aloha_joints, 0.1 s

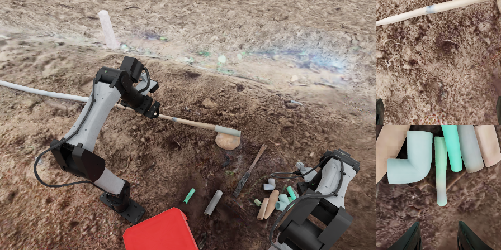R joints -12 110 95 -77 2 -47, 342 -343 489, -5 -2 -100, 57 -82 -1, 34. L joints 13 77 96 -82 5 11, 278 313 670, 45 1 -89, 2 -100 -1, 98. Camera -143 -142 1254, 56 35 -75, 53 -85 0
[0.223, 1.351, 1.679, -1.439, 0.086, 0.185, 1.00, -0.210, 1.917, 1.649, -1.347, 0.035, -0.819, 0.34]

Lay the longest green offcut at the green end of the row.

[0.223, 1.351, 1.679, -1.439, 0.086, 0.185, 1.00, -0.230, 1.923, 1.622, -1.319, 0.035, -0.845, 0.36]
